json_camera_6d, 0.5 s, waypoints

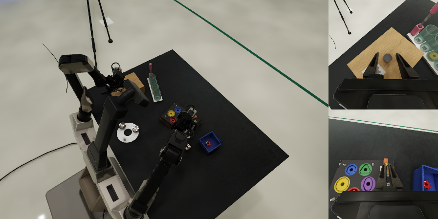R 179 51 1092, 58 -30 75, 75 57 -35, 10. L -283 -200 1234, 20 -36 91, 97 19 -13, 51. Camera 1038, -1 -55 -84
{"right": {"position": [0.179, 0.051, 1.092], "rotation": [0.321, -0.766, -0.557, 0.746, 0.567, -0.349], "gripper": 0.010}, "left": {"position": [-0.283, -0.200, 1.234], "rotation": [0.125, -0.913, -0.387, 0.973, 0.190, -0.134], "gripper": 0.051}}

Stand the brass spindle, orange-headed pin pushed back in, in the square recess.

{"right": {"position": [0.177, 0.054, 1.090], "rotation": [0.321, -0.766, -0.556, 0.746, 0.566, -0.349], "gripper": 0.000}, "left": {"position": [-0.282, -0.200, 1.233], "rotation": [0.124, -0.914, -0.387, 0.973, 0.189, -0.135], "gripper": 0.052}}
